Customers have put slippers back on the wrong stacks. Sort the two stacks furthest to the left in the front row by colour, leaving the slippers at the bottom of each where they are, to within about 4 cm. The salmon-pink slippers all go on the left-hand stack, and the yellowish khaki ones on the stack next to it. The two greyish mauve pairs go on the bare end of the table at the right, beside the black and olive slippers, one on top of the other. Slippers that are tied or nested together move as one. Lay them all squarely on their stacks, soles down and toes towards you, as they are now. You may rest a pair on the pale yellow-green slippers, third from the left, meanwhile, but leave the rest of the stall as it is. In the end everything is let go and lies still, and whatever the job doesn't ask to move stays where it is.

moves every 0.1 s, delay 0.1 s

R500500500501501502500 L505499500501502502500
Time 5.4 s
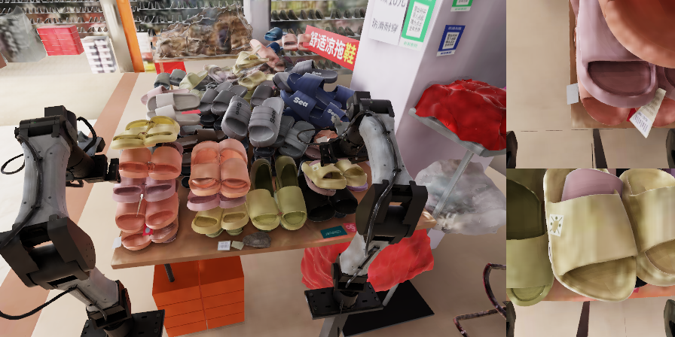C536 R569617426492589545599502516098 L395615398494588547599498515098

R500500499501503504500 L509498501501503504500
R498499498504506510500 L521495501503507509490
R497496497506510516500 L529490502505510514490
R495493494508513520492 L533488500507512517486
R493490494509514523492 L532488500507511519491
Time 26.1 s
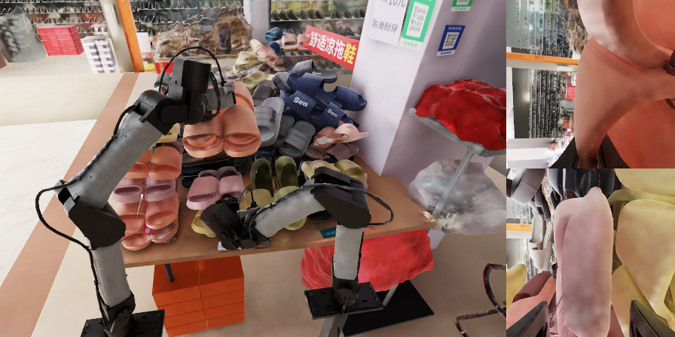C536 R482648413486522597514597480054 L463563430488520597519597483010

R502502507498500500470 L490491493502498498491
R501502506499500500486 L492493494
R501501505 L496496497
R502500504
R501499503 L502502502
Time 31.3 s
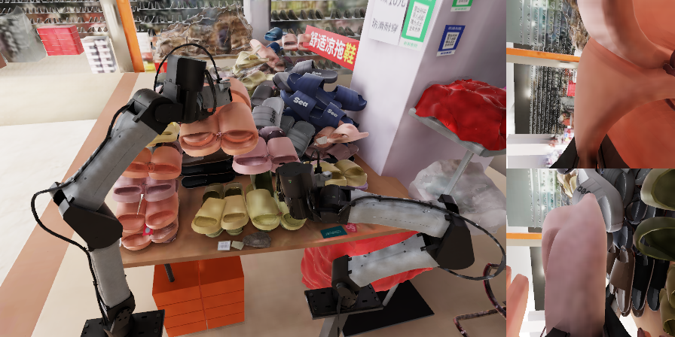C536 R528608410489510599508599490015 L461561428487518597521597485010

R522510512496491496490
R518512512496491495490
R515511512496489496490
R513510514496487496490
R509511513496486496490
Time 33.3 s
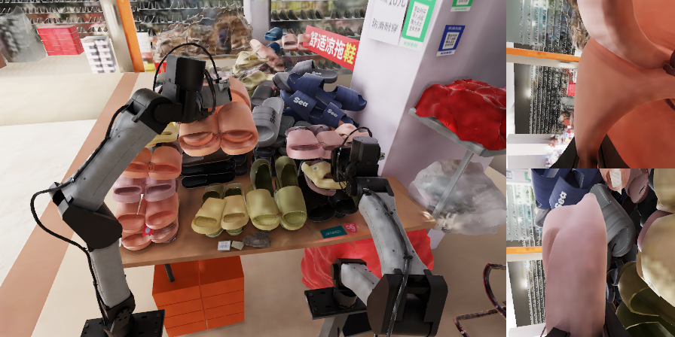C536 R567611429492524597510597477015 L461561428487518597521597485010

R484484497505489501490
R484484497505489501490
R484485497505490501490
R485486497505490501490
R486489497504491501490
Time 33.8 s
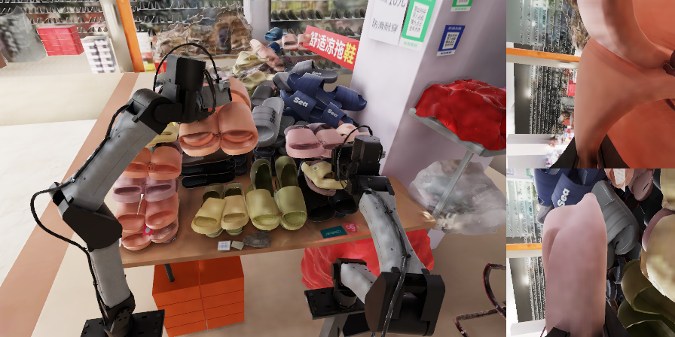C536 R566609430489522597510597479015 L461561428487518597521597485010

R488492497503493501490
R492495498502495501490
R495497498501497500490
R497498498
R499499499
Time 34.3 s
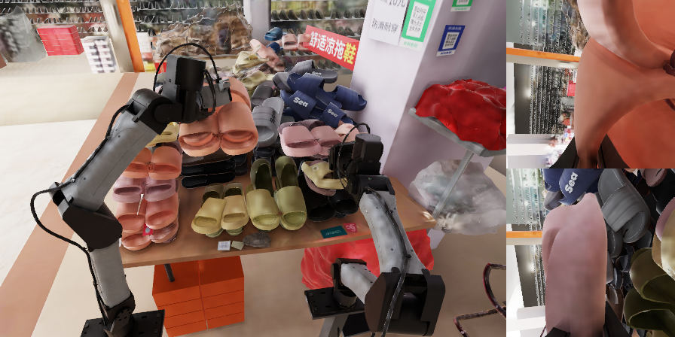C536 R563607429482520596511598482015 L461561428487518597521597485010

hold
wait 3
R506501500 L500505502499500501491
R512501501 L501510503498501501491
R525501503 L502523506495502503491
R533501504499500500490 L502532507493503504491
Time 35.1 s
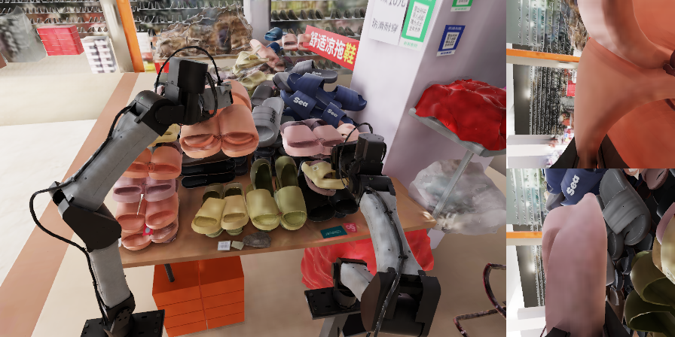C536 R567606429485519597510598483015 L462565428488520597519597482010

R523502505 L500526506495502503491
R520503505499495501490 L498527508495501502491
R523503505499494501490 L496529509495502502491
R529502505499495501490 L495532509494502502491
R532503505498495501490 L494534510494502503491
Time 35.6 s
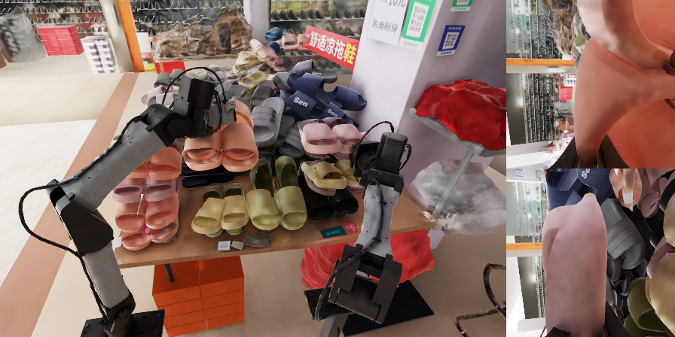C536 R584605430490519598509598482015 L463579432489528595514595473010

R531504504498494501490 L495536511494502503491
R529505503499493501490 L494534511495502503491
R529506501499494501490 L493535512495502503491
R531506500499494501490 L492534513496502502491
R530505500499494502490 L491532512497502502491
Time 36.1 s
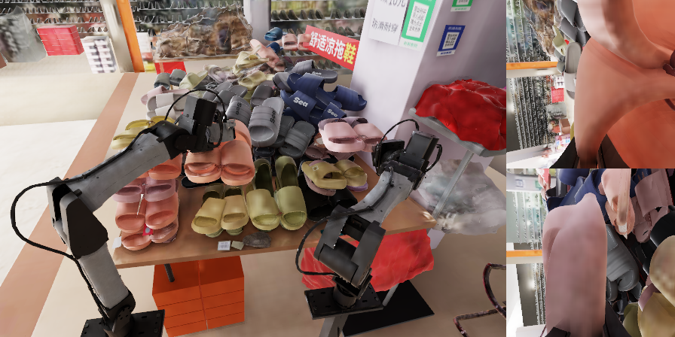C536 R601605431493519598510598481015 L462596438490535593511593466010

R531507498499494502490 L490533512497502502491
R532508497498494503490 L490533511497502502491
R531509496498494503490 L491531511497502502491
R531509495499494503490 L492530509498502502491
R532509494500494503490 L493529508
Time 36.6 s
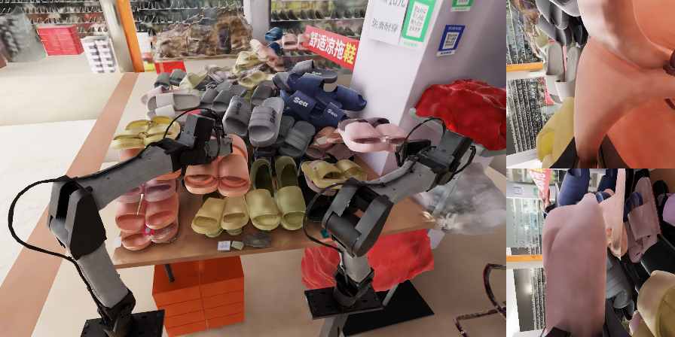C536 R618605429495521598510597479015 L459611443490537592510593463010

R530509494500494504490 L493529506
R531509494500494504490 L492528504
R531509494501494505490 L492527504
R530508494501494504490 L492525503
R530511493502494505490 L492524502
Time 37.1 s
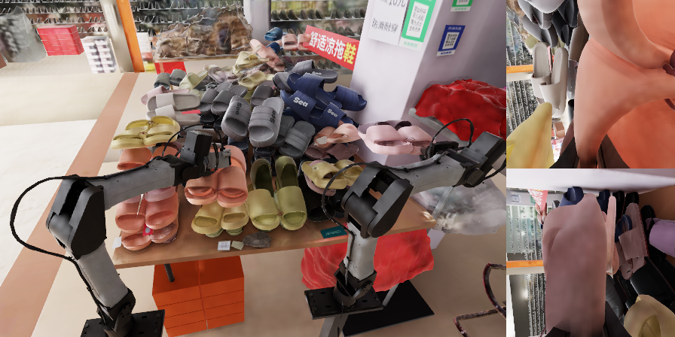C536 R636605426498523597510597477015 L457625445491538592510592463010

R530513493502493504490 L492524502
R524514494503493505490 L493520501
R521522493504492505490 L494518501
R518528492505492505490 L495517501
R509524494505491506490 L496512502
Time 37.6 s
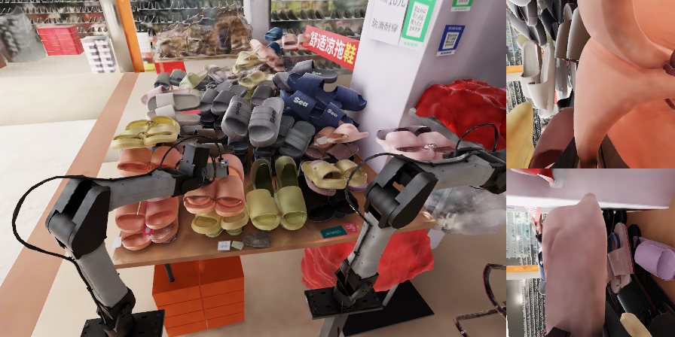C536 R651610422499525597512596476015 L455633445491537592510593464010

R503531494505491506490 L496509502
R499534494507490505490 L497506502
R496534494508490506490 L498505502
R493544492508490509490 L498505502498500502517
R490553492507490511490 L498504502498500501517
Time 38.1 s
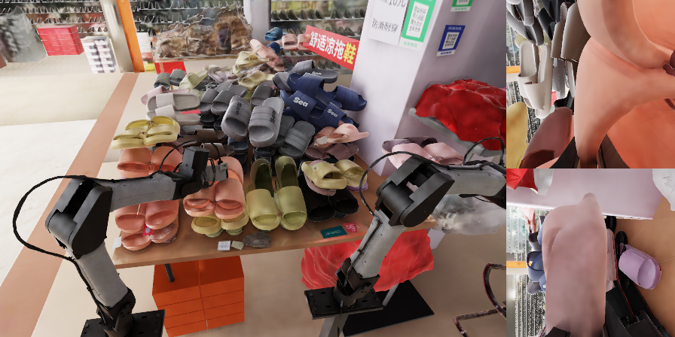C536 R656620419498525597518595476015 L454635445491538592510593463012

R489555492508490511490 L498503503499500501513
R488556492508491511490 L499503502
R486554493509491511490 L499504502
R484550494510491510490 L499504502
R483549495510492510490 L499503499
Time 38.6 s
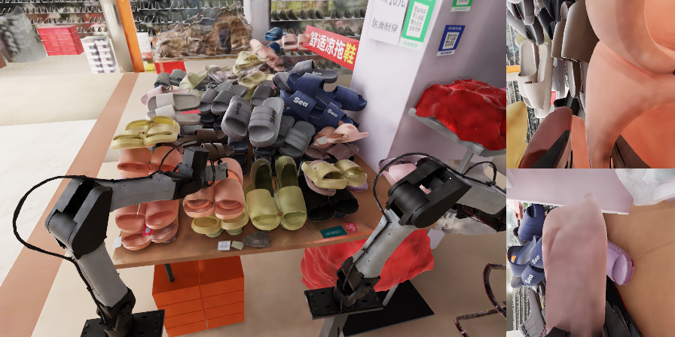C536 R658639416494526596519595475015 L454635445491537592511593464025

R482549496511493511490 L500501497
R482547496511493512490 L500500495
R480548497511494514490 L501497488
R479548498511494514490 L501493481
R477545498510495515490 L500490477
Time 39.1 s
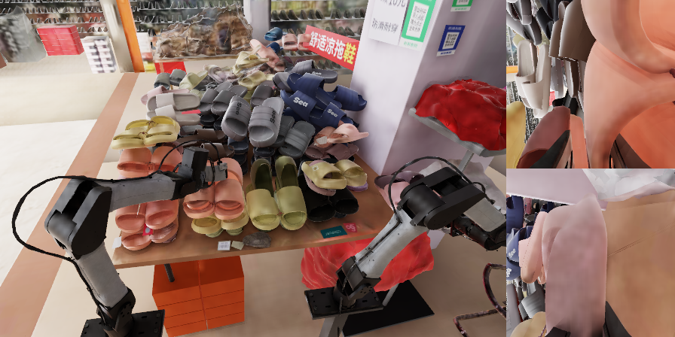C536 R660657415492526596524594476015 L454635444492539592509592462025

R476546498510495516490 L500484470500499501508
R476547498511496516490 L499481465500498502508
R475543498510496516490 L498482467501497501500
R472534497510496519490 L494478467501496501507
R472524497510496518490 L489477466500496502506
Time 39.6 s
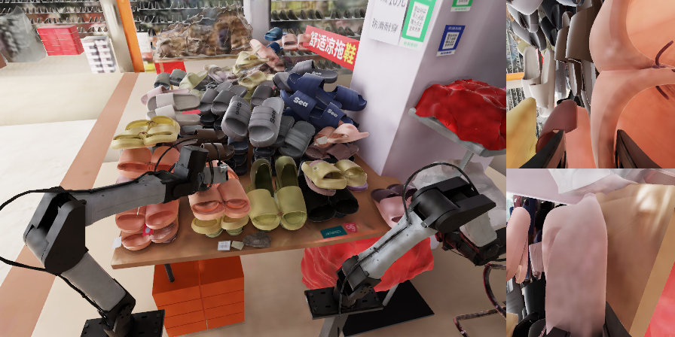C536 R660673415491526596525594476015 L456628431495541591508591460037

R474518498510496517490 L490473467501496501500
R473515498509496517490 L491466468503497499506
R473513497508497517490 L491461468504497499506
R474511498508497516490 L492458471504497498500
R474511498508497516490 L491464471502497499506
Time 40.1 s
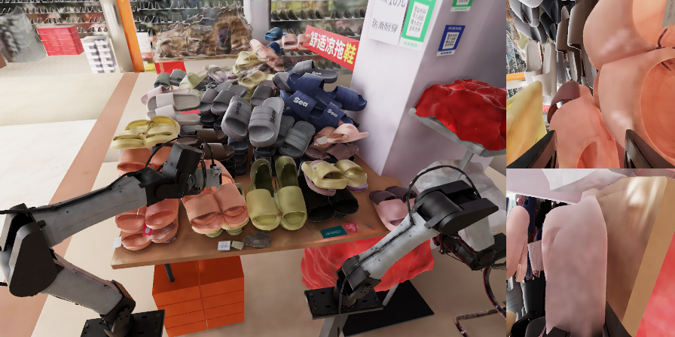C536 R660675415491524597525594479015 L452616417495541591507591460045

R474511498507497517490 L491474472499498500506
R473511497507497517490 L493481477
R476508498507497515490 L487479480499499500500
R483502499506497510490 L481479481
R491495500506498506490 L484485487
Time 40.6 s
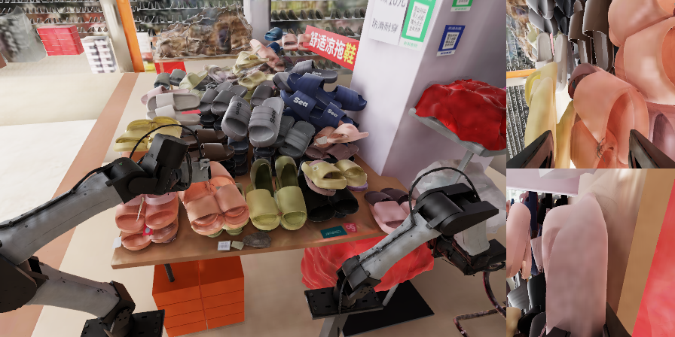C536 R654680415487521597512597480015 L446606406495542590507590458050

R496491501506498501490 L480485493498501501505
R498491501506498500490 L473490497496501502505
R499493501504499500490 L477493498495503503500
R500495501 L477494500496505504500
R501498500 L474496504495506504500
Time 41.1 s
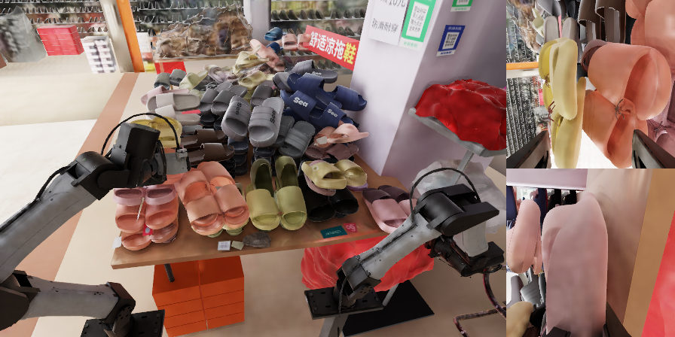C536 R654678415486515598513598486015 L434597404493541591512591460054

L473499505494506505500
L476497505494508505500
L480499506493510504500
L484501506493510504500
L490503506493511503500
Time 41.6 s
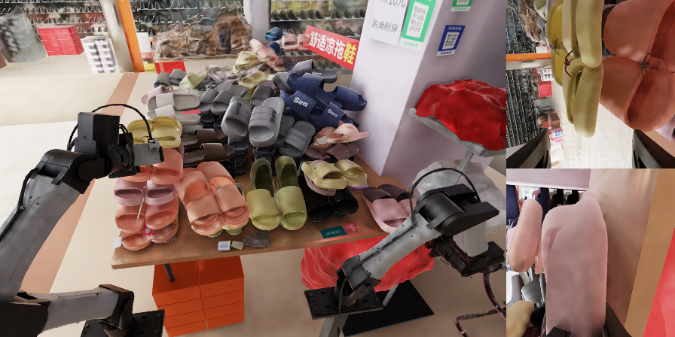C536 R654678415486515598512598487015 L417592405489542590512591459054

L495504506494511503500
L497505506494509502500
L499507507494508502500
L499509508494507501500
L499509507494506501500
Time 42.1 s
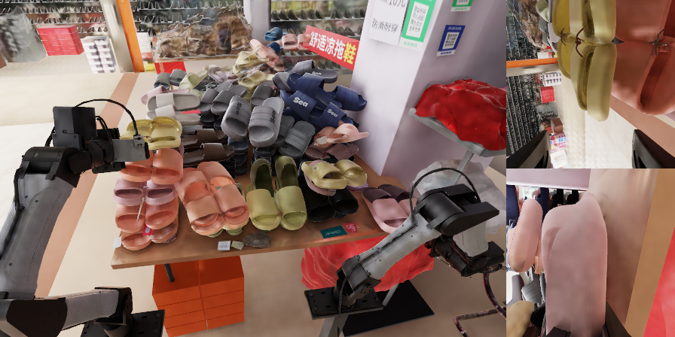C536 R653678415486515598512598487015 L411590405492542590508591459054

L499509507494506501500
L498508506494505501500
L498508507494505501500
L500509506495505501500
L503510506495504500500
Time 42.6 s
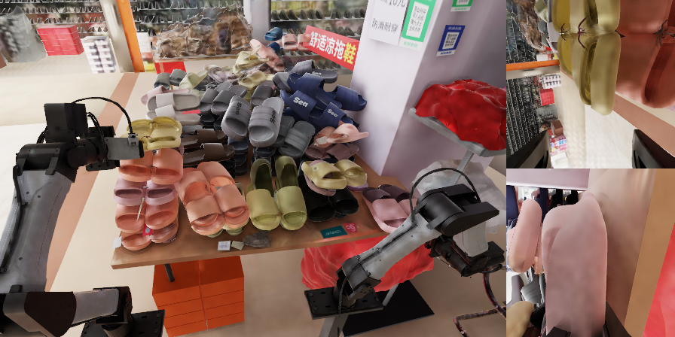C536 R654678415486516598512598486015 L409589406493543590507590458054

L504511506495504500500
L504511505495503500500
L503510505495503500500
L503511505495503500500
L502509505496502500500
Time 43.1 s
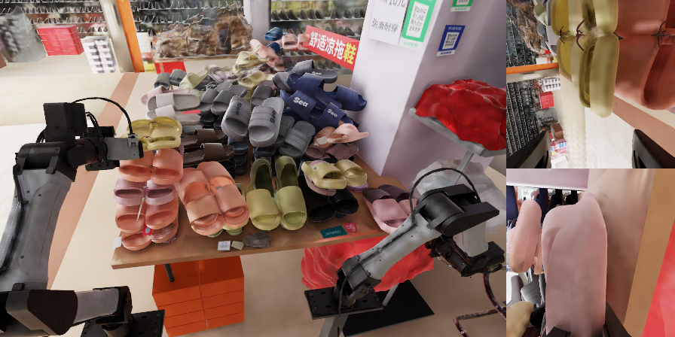C536 R654678415486516598512598486015 L409590406495545589506589456054

L501505503497501500500
L500502501
L500499500
hold
hold
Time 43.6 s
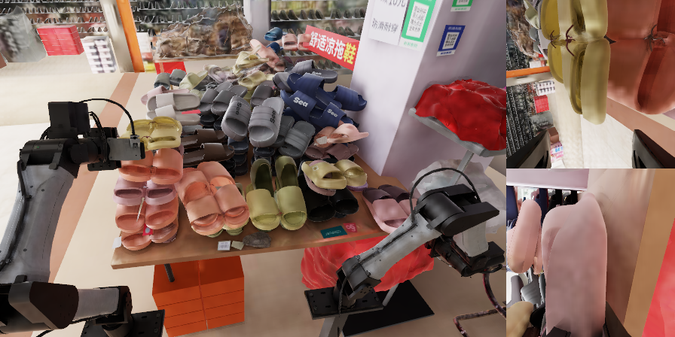C536 R654678415486516598512598486015 L410591407496547588506588453054

hold
R500504500
R500509500
R500509500500500500514
R499509500500500501514
R498510500499500501511
R499514500497500500500
R500516500495501499500
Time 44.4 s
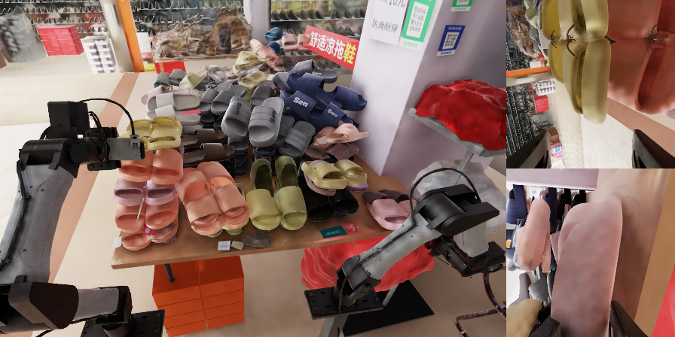C536 R653676415485511598511599491028 L410591407496547588506588453054

R501517501495501499500
R501516497495502498500 L500502500501500501500
R500515492495504500500 L500504501502500502500
R499509481496507500506 L500509503503500503500
R500504471496511501506 L499516503503500504500
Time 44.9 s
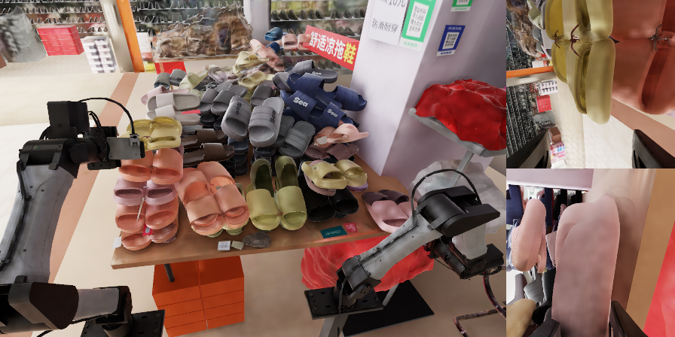C536 R653680413487512598511599489031 L410590408496544590505590456054

R500488467495513500522 L499521507501500503500
R500471470494514500520 L498522511
R500462475493513498509 L498522514498499502500
R498461485491512500500 L498523516
R495464493490510502500 L498524517498499502500
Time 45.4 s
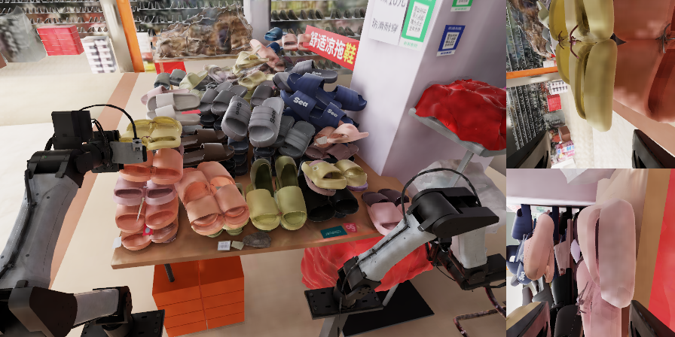C536 R650669401502513599510599487053 L409593411496539592503592461054

R494464498489510503500 L499526518
R497474499490508503500 L499524514497500502500
R493476500491509504500 L500522512497500502500
R488477502491509504500 L500522513
R484470503491509503500 L500521513
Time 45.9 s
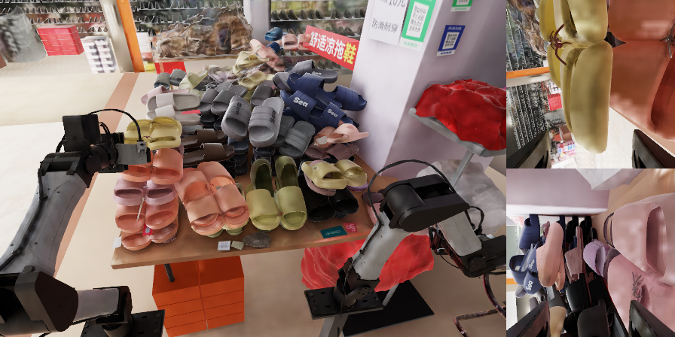C536 R646654401508519598506598481053 L408598417495539592502592461054

R490476503491508502500 L500521511498500501500
R487480503492509502500 L501520510497500501487
R483482503492509503500 L501518509497500501487
R478476503493510503500 L501517510498500501493
R485481502494509502500 L501516508
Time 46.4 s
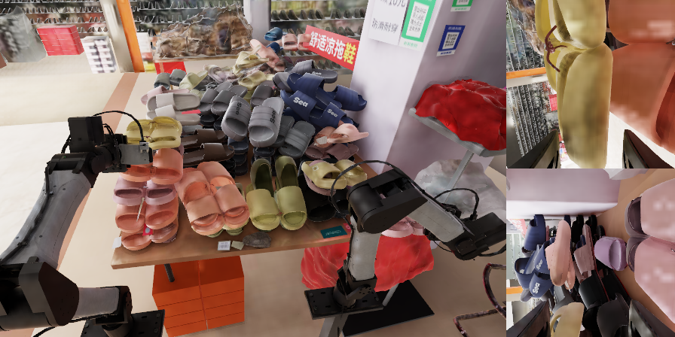C536 R638642403512522597504597477053 L408600420495539592502592461042

R483485502495509503500 L501517507497499501485
R479488502495510505500 L501516507497500501485
R473484502495510504500 L501516508497500501493
R482486501496510502500 L501515507
R482490500497510502500 L501515507
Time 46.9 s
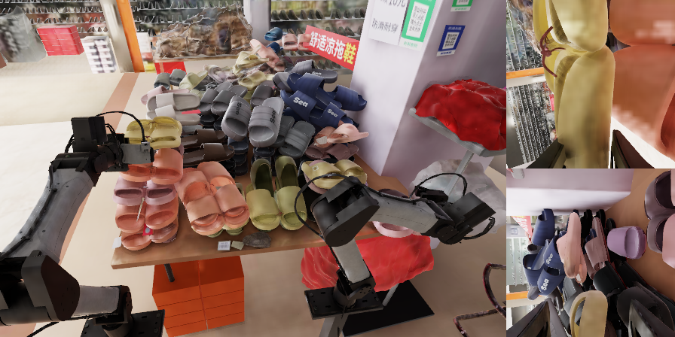C536 R625630405516522596504597477053 L408601423495539592502592461028

R478494500497510504500 L501514507
R473492500498509504500 L501514507
R471490501499507503500 L501515509
R471493503498506503500 L501515509
R473496504498506504500 L501515510
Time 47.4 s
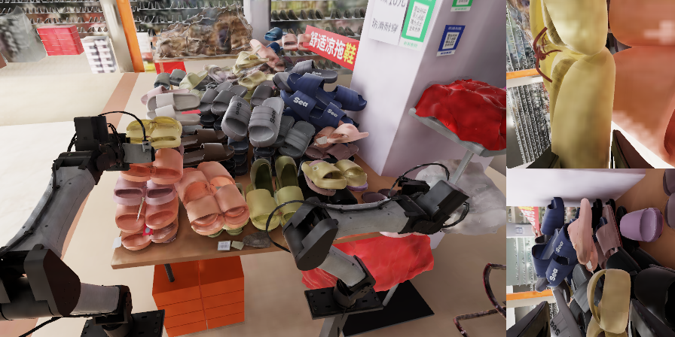C536 R609623407515521597502598479053 L408602425495539592502592461028

R474496505497505503500 L501515509
R474498506497504503500 L501514509
R475496506497503501500 L501514509
R476496507497503501500 L501513508
R476494507497503500500 L501512506
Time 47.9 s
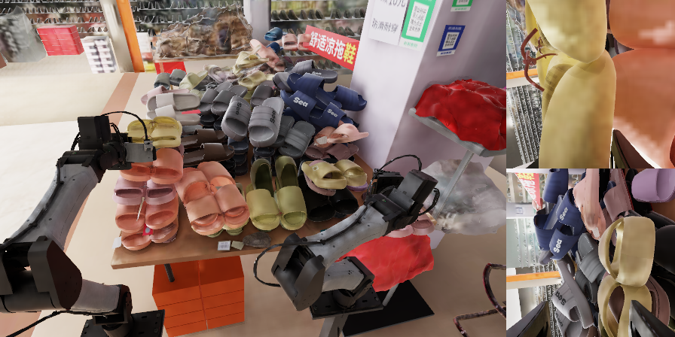C536 R591620411503521598502598479053 L407604428495540592502592460028

R478491507498504499500 L502511505
R479488506498505498500 L502510504499500501472
R479486505499506497500 L502510503499500501472
R481484504500507497500 L502509502499500501480
R483485502501509497500 L502509502499499500482
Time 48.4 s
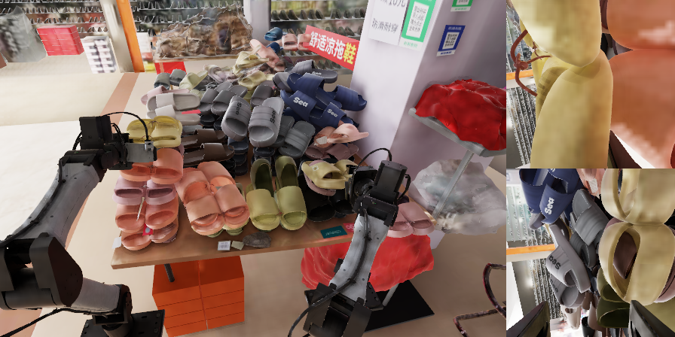C536 R572619415486525596505597476053 L407605429495541591501591460018

R484485502501510498500 L502508502499499500482
R488485501501511498500 L501508502499499500482
R490485500502512498500 L501507501
R489486500502512498500 L500507501
R489487502502513498500 L500506501
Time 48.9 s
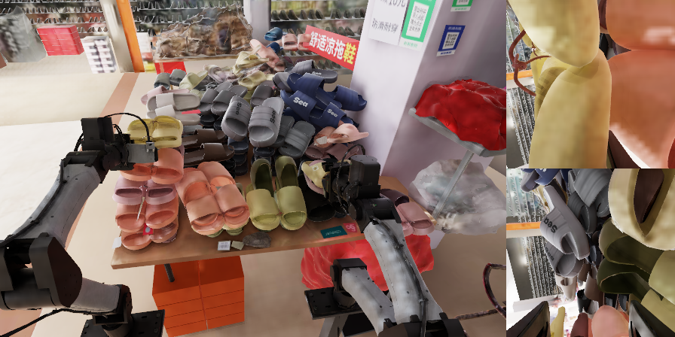C536 R553618415474526593510596475053 L408605429495540592501592460018

R490488502502514499494 L499506501
R490488502503514499494 L499505501
R489486501504513500500 L499505501
R488484501504513500500 L499505501
R485484501504512501500 L499505501
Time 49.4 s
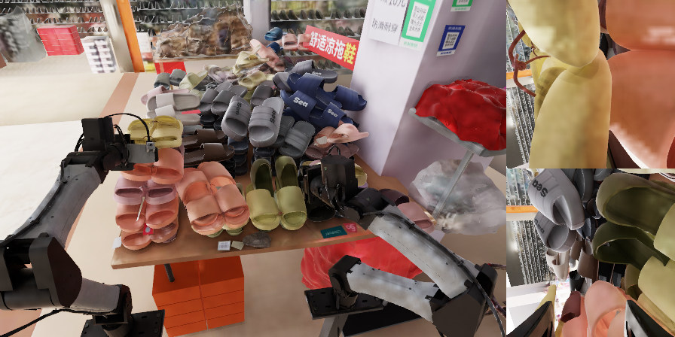C536 R537619413469530590515595473048 L408605429494540592501592460018

R484483501505511502500 L500504501
R483483501505511502494 L500504500
R480483500505510502494 L500503500
R479483501505509503500 L500503500
R478483501505508503500 L500503500
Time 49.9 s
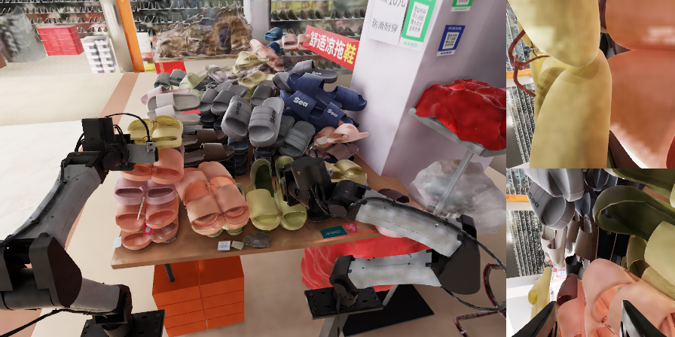C536 R521619410466531588517595473042 L408606429494540592502592460018

R477483500505507503500 L500502500
R474482499505506503500
R484483501505507503500
R482485502504506503493
R479483502505506503493
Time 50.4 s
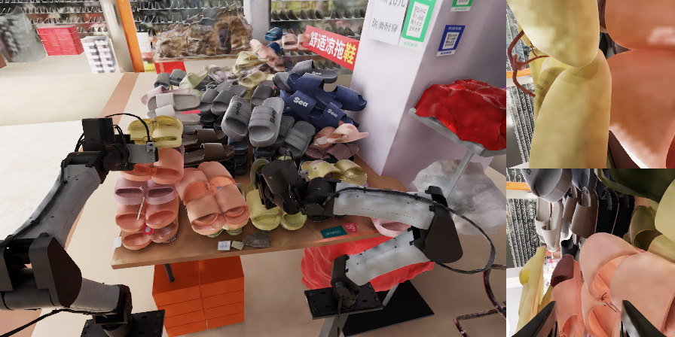C536 R506620408462533586519594473039 L408606429494540591502592460017

R471485501504504503500
R480488502504505502500
R479489503504505503500
R475489503505505503500
R468491503504505502500
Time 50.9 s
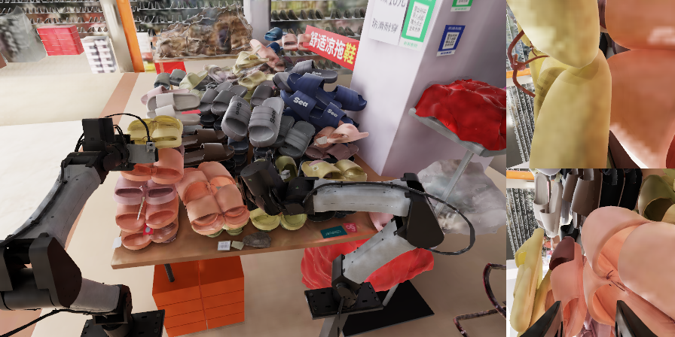C536 R491621407457532584520594474035 L408606429494540591502592460017

R478492503504506501500
R478492505504506502500
R476492505504505503500
R470494505504505503500
R477496504504505502500
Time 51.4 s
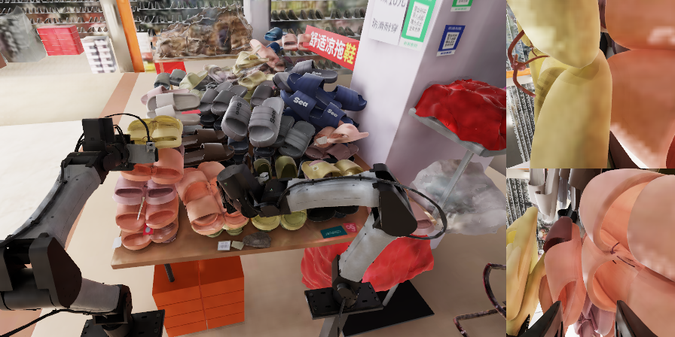C536 R476624407454534582522594474035 L408606429494540591502592460017

R480494504504505502500
R483492505504505502500
R484491505503505503500
R487492504503505502500
R489491503503505502500
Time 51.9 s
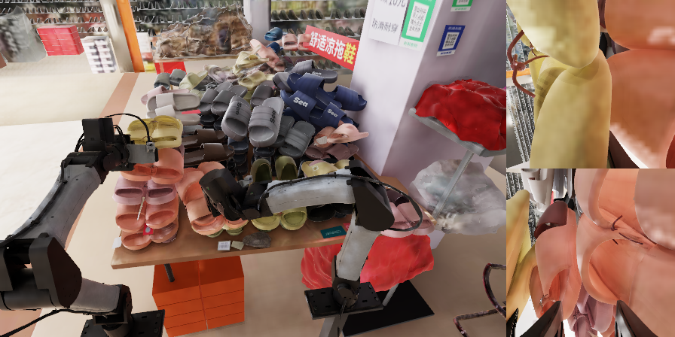C536 R467628407453534581523594474035 L408606429494540591502592460017

R491490503504505503500
R494490504504505503500
R495490504504506502500
R495490504504506502500
R494490504504505502500
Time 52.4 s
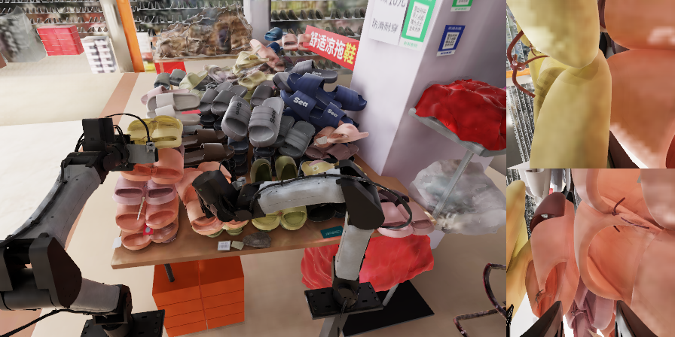C536 R462629407452534581522594474035 L408606429494540591502592460017

R497490504503506502500
R500488504504506502500
R502488504504506502500
R503488504504506502500
R503488504504506502500
